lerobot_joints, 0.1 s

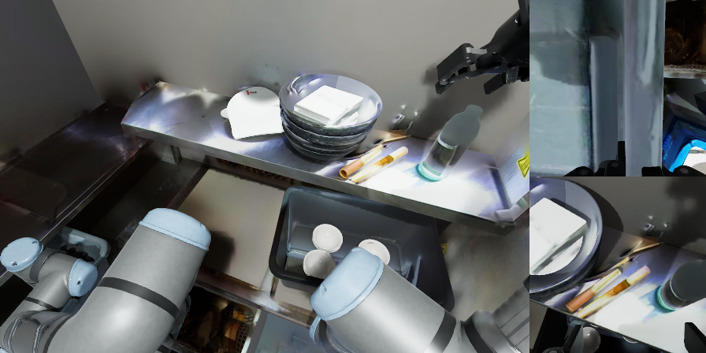R joints 45 -101 42 -52 -69 -43, 374 -356 733, 50 0 -87, 2 -100 1, 87. L joints -13 -74 -143 -44 89 94, 211 599 96, 5 15 -99, -30 -94 -15, 10. Camera -91 1 974, 69 0 -72, 2 -100 2
{"right_j1.pos": 44.6, "right_j2.pos": -101.4, "right_j3.pos": 41.6, "right_j4.pos": -52.0, "right_j5.pos": -68.9, "right_j6.pos": -42.7, "right_grip.pos": 99, "left_j1.pos": -13.4, "left_j2.pos": -73.9, "left_j3.pos": -143.1, "left_j4.pos": -44.3, "left_j5.pos": 89.2, "left_j6.pos": 93.9, "left_grip.pos": 11}

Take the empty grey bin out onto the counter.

{"right_j1.pos": 44.6, "right_j2.pos": -101.4, "right_j3.pos": 41.6, "right_j4.pos": -52.0, "right_j5.pos": -68.9, "right_j6.pos": -42.7, "right_grip.pos": 99, "left_j1.pos": -13.9, "left_j2.pos": -71.7, "left_j3.pos": -140.7, "left_j4.pos": -49.7, "left_j5.pos": 89.6, "left_j6.pos": 93.5, "left_grip.pos": 0}
